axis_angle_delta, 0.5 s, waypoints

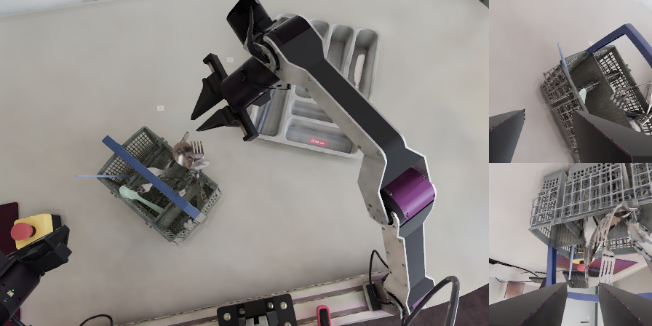R 382 37 229, -19 79 -58, -96 -27 -5, 24. L 229 308 219, 64 -18 -75, 15 -92 35, 39. Camera 147 -1 762, 26 -5 -96, -19 -98 0

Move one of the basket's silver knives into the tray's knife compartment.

right position: -0.9 2.6 -2.9; rotation: -0.51 0.57 0.64 0.4; gripper: 2.4
left position: 0.0 0.0 0.0; gripper: 4.0
